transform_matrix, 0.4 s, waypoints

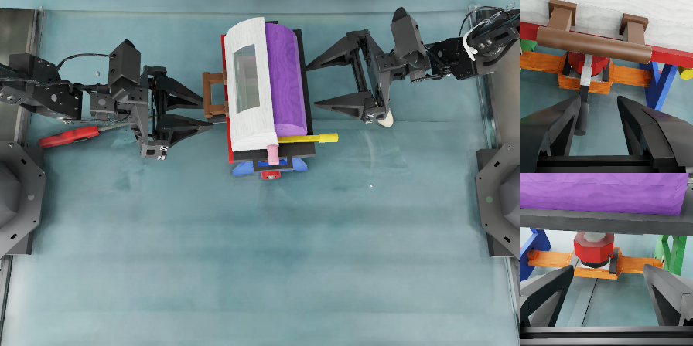R 187 -96 86, -18 98 -10, 98 18 1, 61. L 130 95 88, 5 -95 -31, -97 -12 20, 32. Camera -155 2 783, 26 0 -97, 1 -100 0
right matrix: -0.026 0.984 -0.176 0.187 0.100 0.178 0.979 -0.096 0.995 0.007 -0.103 0.086; gripper: 0.061
left matrix: 0.227 -0.973 0.052 0.130 -0.290 -0.119 -0.950 0.095 0.930 0.200 -0.309 0.088; gripper: 0.032

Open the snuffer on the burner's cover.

right matrix: -0.028 0.984 -0.176 0.187 0.098 0.178 0.979 -0.096 0.995 0.010 -0.102 0.086; gripper: 0.060
left matrix: 0.131 -0.974 0.186 0.123 -0.112 -0.201 -0.973 0.088 0.985 0.107 -0.136 0.079; gripper: 0.033
